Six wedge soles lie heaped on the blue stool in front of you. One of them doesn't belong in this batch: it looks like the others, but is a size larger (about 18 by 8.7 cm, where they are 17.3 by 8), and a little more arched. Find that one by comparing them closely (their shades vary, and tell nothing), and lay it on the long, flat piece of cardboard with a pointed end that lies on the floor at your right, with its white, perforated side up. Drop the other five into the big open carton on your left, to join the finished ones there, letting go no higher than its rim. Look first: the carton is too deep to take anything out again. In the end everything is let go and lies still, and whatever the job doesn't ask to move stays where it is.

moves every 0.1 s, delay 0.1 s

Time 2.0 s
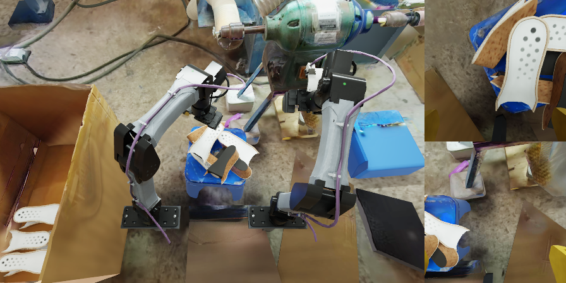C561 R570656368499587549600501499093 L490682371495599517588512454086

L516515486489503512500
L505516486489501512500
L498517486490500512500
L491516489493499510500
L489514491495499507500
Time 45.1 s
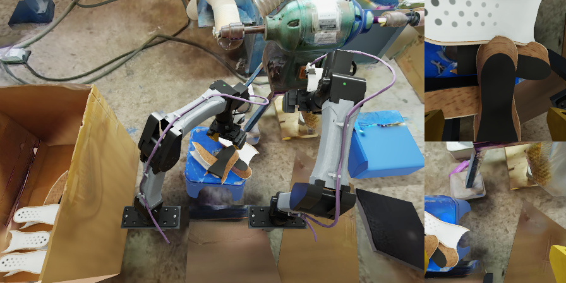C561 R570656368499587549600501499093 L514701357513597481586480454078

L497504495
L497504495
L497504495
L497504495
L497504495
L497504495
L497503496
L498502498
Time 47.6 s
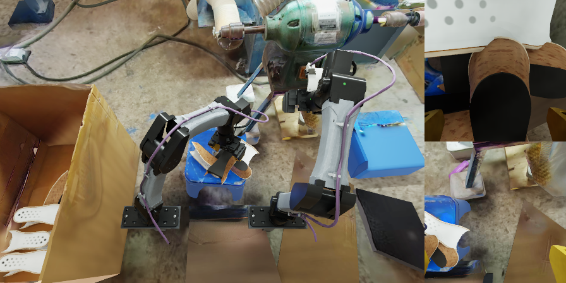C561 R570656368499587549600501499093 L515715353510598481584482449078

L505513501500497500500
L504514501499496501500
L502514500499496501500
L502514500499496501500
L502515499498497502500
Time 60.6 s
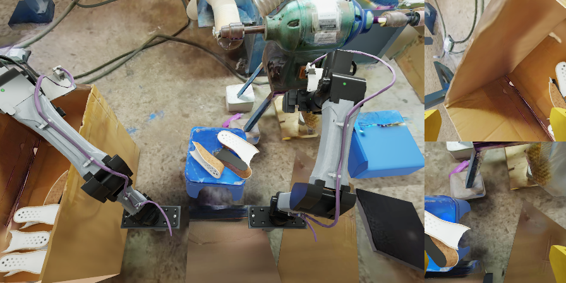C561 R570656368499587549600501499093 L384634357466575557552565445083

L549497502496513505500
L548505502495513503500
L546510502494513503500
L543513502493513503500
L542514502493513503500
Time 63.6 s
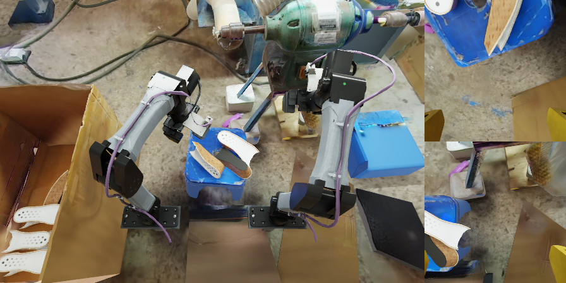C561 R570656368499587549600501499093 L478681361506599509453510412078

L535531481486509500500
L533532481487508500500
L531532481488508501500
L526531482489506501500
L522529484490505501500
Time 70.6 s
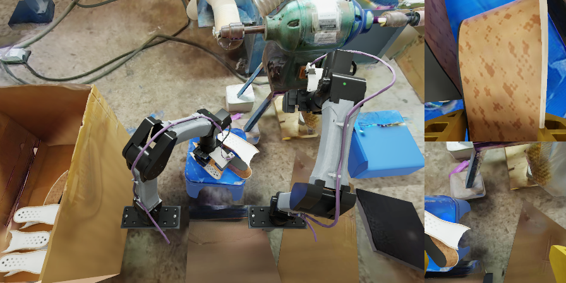C561 R570656368499587549600501499093 L496724350501599488437491423041

L504437516508499496490
L493425523514495495490
L479419526518492496490
L465417527521488496490
L469438525518490498490
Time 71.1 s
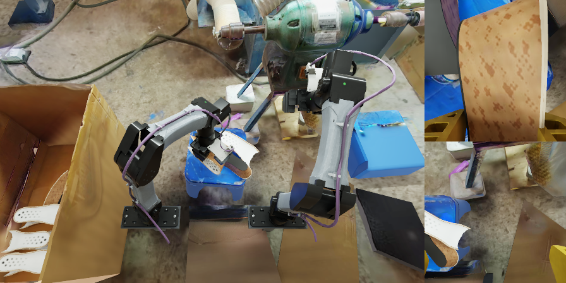C561 R570656368499587549600501499093 L494706351504599491439495421041

L466439526520489499490
L462437526522488499490
L455426531526485497490
L463436528525488497490
L462435525526488498490
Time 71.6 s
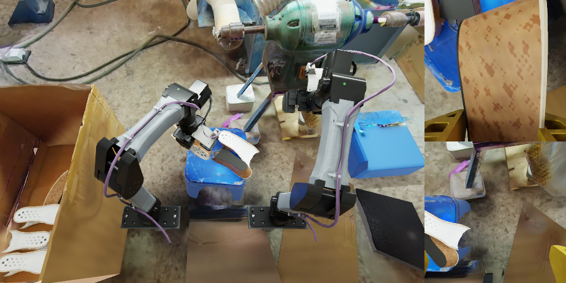C561 R570656368499587549600501499093 L481688356507600506452508413041

L458435523526488499490
L450426526529484499490
L459436523527487499490
L458434519528488500490
L454434517527487500490
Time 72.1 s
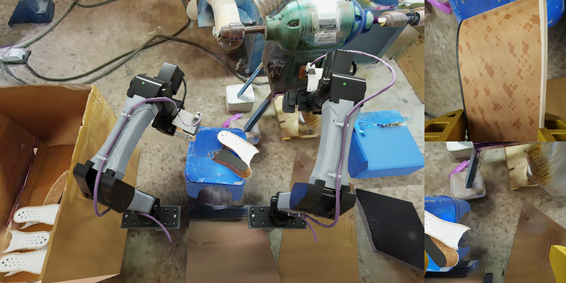C561 R570656368499587549600501499093 L468670360507597525467526409041

L461442518525489501490
L457435517528488500490
L454431513529487500490
L461439513526489501490
L460434511528488500490
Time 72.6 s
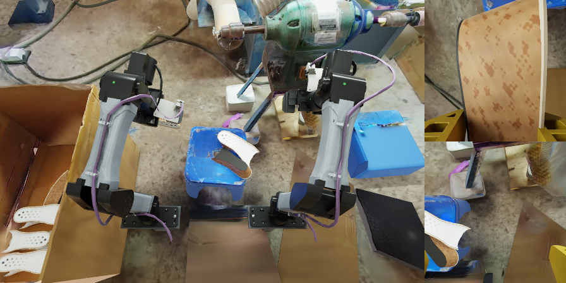C561 R570656368499587549600501499093 L454657363503592540484540410041

L460436508527489500490
L452432509528486500490
L451436509528486501490
L455442508525488502490
L455449508523489503490
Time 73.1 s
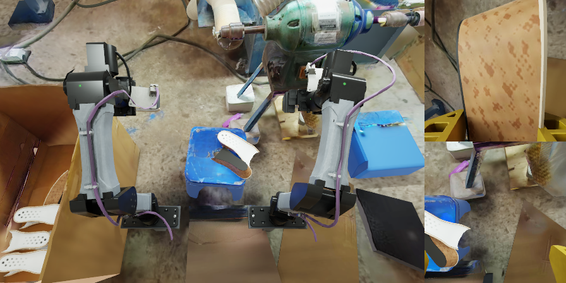C561 R570656368499587549600501499093 L438643364498584554503554416041

L454450509522489504490
L453454509521489505490
L452456509520489506490
L451457507520489507490
L450455506520489508490
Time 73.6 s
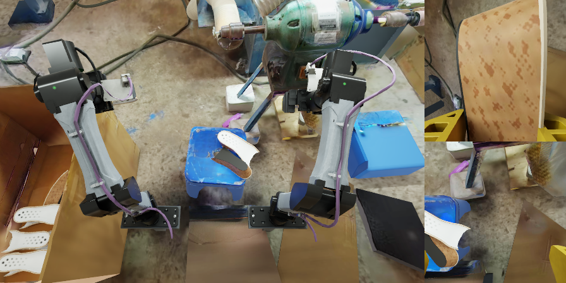C561 R570656368499587549600501499093 L422638364491580560521560423041

L449456505520489508490
L448457504520489509490
L447460502519490510490
L446460502518490511490
L445461502517491512490
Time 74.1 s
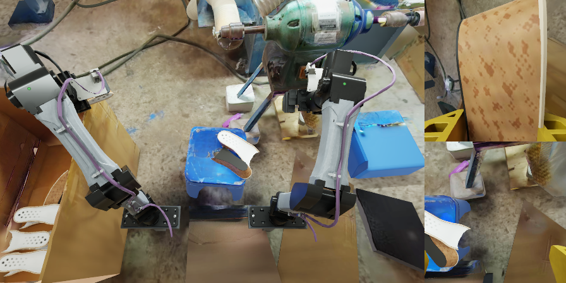C561 R570656368499587549600501499093 L405636361486577562539562432041

L445463501516491513490
L446468498515491512490
L446471496514491512490
L447476495512492512490
L448480495510493512490
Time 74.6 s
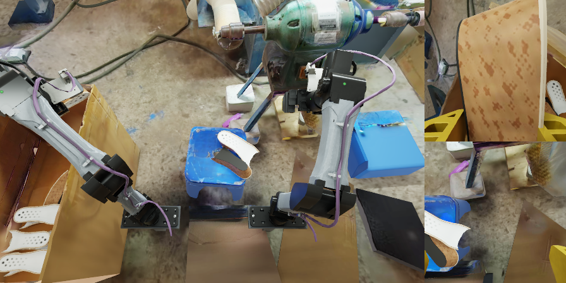C561 R570656368499587549600501499093 L388638358482576562554561441041

L451486495508493512490
L452491494507494511490
L454497493506494510490
L454504491504494508490
L455509491503494508490
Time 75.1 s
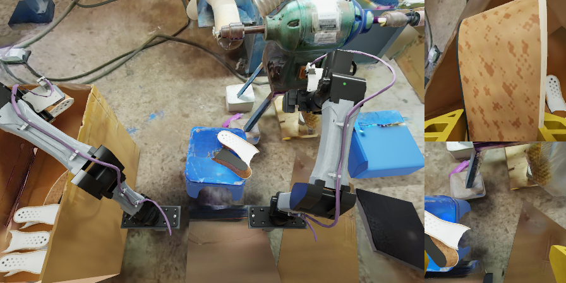C561 R570656368499587549600501499093 L375645354482578561564556447041

L455510490502495509490
L457510490502495509490
L458509490502495510490
L461508490501496510490
L463506491501497511490
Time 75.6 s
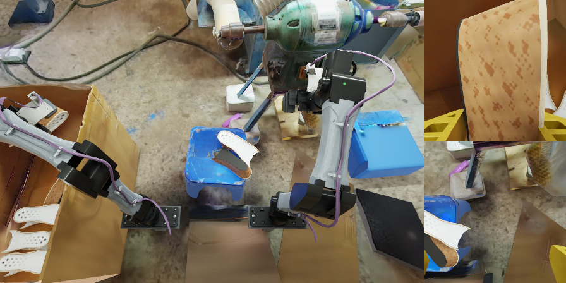C561 R570656368499587549600501499093 L367659349487582556574546450041

L465502492501497512490
L467501492501497512490
L469498493501498512490
L469497493501498513490
L471493494501498514490
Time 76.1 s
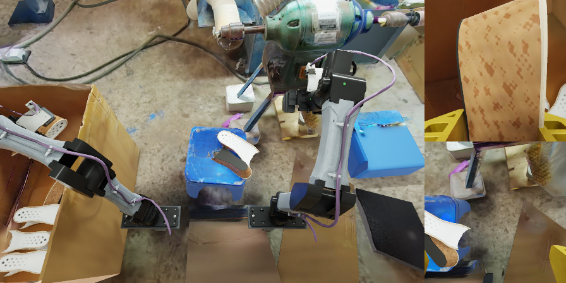C561 R570656368499587549600501499093 L363667347490584553577540451041

L473492494501498514490
L473491494501498514490
L473490494501498514490
L473491493501498513490
L472491493501498513490
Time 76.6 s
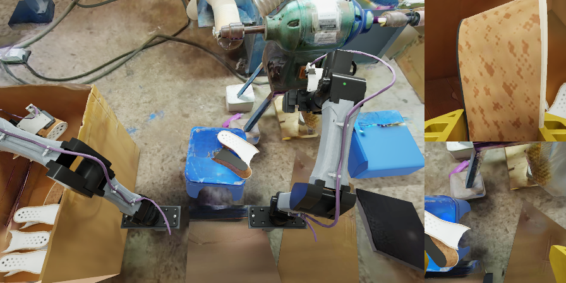C561 R570656368499587549600501499093 L362670346490584553578539452041

L474491491499497513490
L477489489497497513490
L478487490498497513490
L478486491498497513490
L478486492499498513490
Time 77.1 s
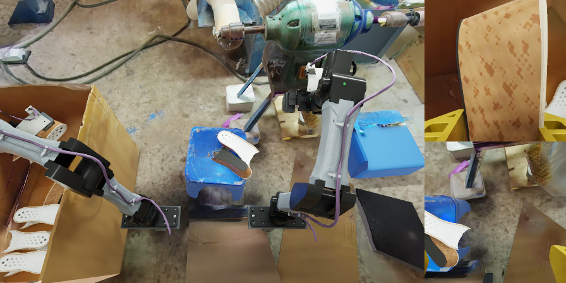C561 R570656368499587549600501499093 L361671345490585551579538452041

L478485493499498513490
L478485493499498513490
L478485493500498513490
L478484493500498513490
L478484493500498513490
L478484493500498513490
L478484494500498514490
L478484493500498514490
L480485494500498513490
L482484496500499512490
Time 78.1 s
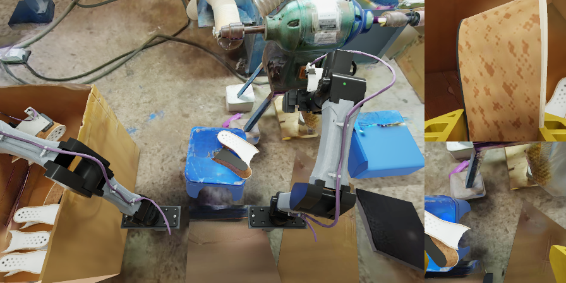C561 R570656368499587549600501499093 L360672344489586550580537453041

L482484497500499512490
L482484497501499512490
L482484497501499512490
L482484497501499512490
L483484497501499512490
L483484497501499512490
L482484497501499512490
L482484497501499512490
L482484497501499512490
L500500500500500500490
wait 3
R495506502497496499500 L498499500500500501534
R489512505495493499500 L498499500500500501534
R480521507491487498500 L498492500501499502529
R472529508487482497500 L497485500502498503500
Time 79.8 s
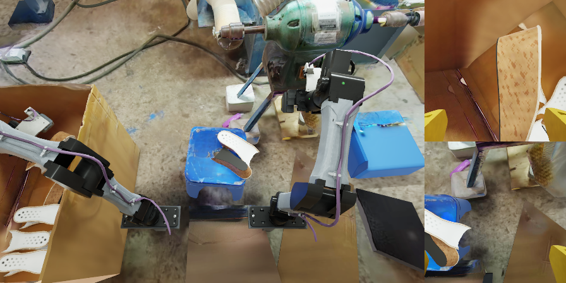C561 R569657369498588548600501502093 L360672343489586550580538453074

R469533507485480497500 L496470499504497506500
R469534506485480496500 L496456499507495509500
R480526501488486496500 L497460498506495507500
R482523499489487496500 L501456497507494507500
R482521499489487496500 L505449497508494508500
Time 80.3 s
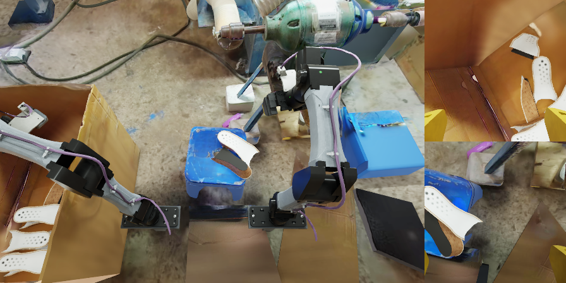C561 R556666373490593536597501525093 L358665344483584552578544456074

R480522499489486496500 L506445498509494509500
R474524501488483496500 L508441498510494510500
R470524502488481496500 L510440498510494510500
R466525503488479496500 L510447497509495509500
R466524504488478496500 L510455497507495507500
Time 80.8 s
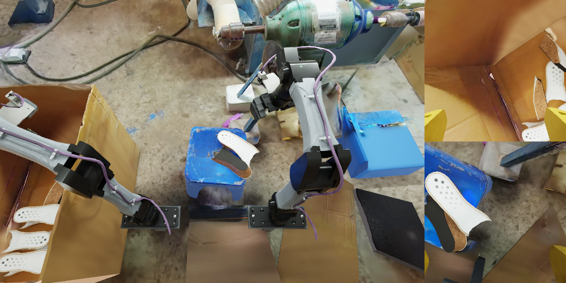C561 R546674375486596523590502544093 L358650344474578557576553463074

R467523503488479497500 L507476497503497504500
R467523501488479497500 L503493498500498501500
R467525497487479497500 L502499499
R466526494486479497500 L501498499
R467527492485479497500 L501498498
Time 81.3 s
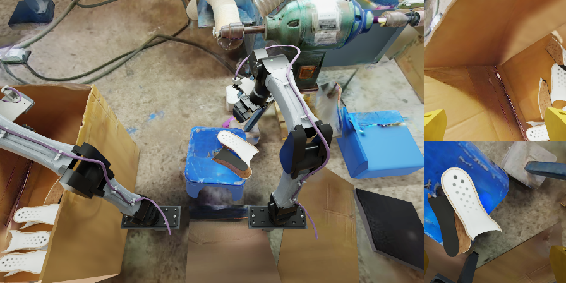C561 R532684379486599508576505565093 L359645344471576559575556465074

R467528491485479497500 L501498498
R470529489485481498500 L501498498
R472530487485482498500 L501497498
R479529486486486499500 L501497498
R484528486488489499500 L501497498
